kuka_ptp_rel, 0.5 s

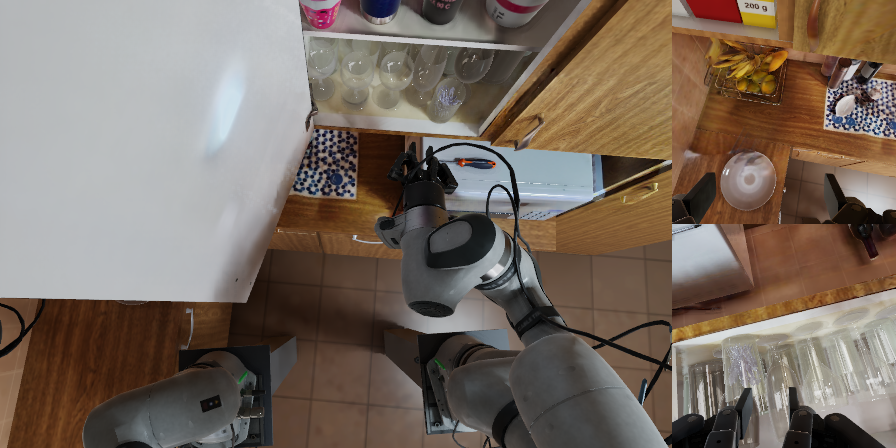R joints 2 -34 18 -162 -115 160 -30, 458 -187 680, 89 -13 -43, 24 95 21, 34. L joints 13 -50 24 -153 5 130 29, 345 526 760, 47 1 -88, 2 -100 0, 89. Camera 160 4 1496, 19 -1 -98, -6 -100 0

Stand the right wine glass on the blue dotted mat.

R: PTP_REL {A1 1.05, A2 12.56, A3 -1.29, A4 7.88, A5 -16.35, A6 0.16, A7 -1.08}
R: GRIP(34.4)
